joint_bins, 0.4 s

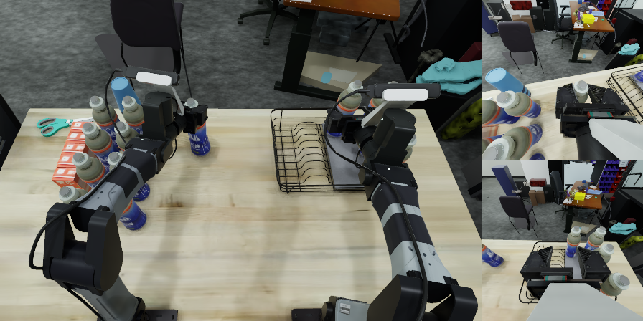R joints -11 83 65 0 -11 -5, 483 -303 285, 95 1 -31, 1 -100 2, 69. L joints -11 104 77 3 5 0, 557 124 217, 88 -25 -40, -26 -96 4, 38. Camera -2 -5 848, 50 -2 -86, -1 -100 1

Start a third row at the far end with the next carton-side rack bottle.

120 151 160 109 128 126 186 131 126 118 139 100 120 0
